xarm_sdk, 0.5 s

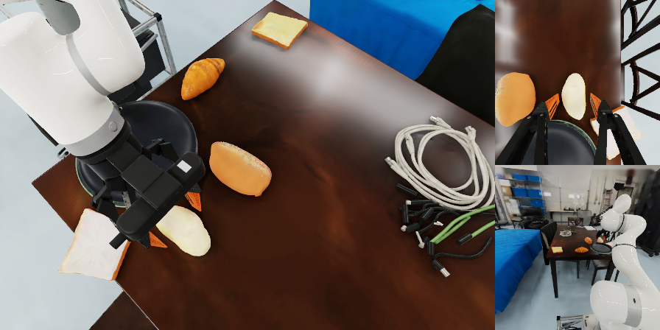R 871 -238 38, 42 3 -91, 6 -100 0, 87. Camera 1087 -282 633, -31 33 -89, 74 68 0
arm.set_servo_cartesian([870.6, -238.4, 38.1, -179.8, -24.7, 3.4])
arm.set_gripper_position(520)

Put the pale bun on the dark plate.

arm.set_servo_cartesian([878.1, -236.0, 26.5, -179.8, -24.9, 3.4])
arm.set_gripper_position(242)
